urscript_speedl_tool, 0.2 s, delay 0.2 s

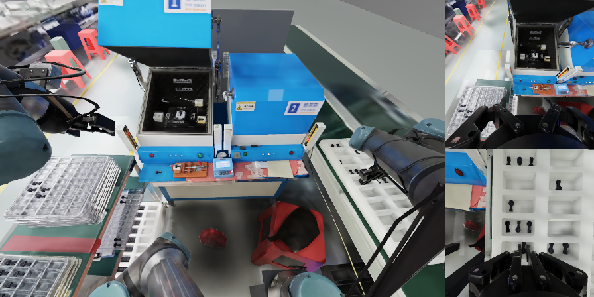R 620 626 356, 0 100 0, 99 0 10, 13. L -339 327 328, -4 87 49, 100 1 6, 88. Camera 750, 1 76 65, 100 -2 0

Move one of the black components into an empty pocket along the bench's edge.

speedl(in_tool([-0.001, 0.001, -0.002, 0.00, 0.00, 0.00]), a=5) # right
rq_move(174) # right
speedl(in_tool([0.000, 0.000, 0.000, 0.00, 0.00, 0.00]), a=5) # left
rq_move(0) # left
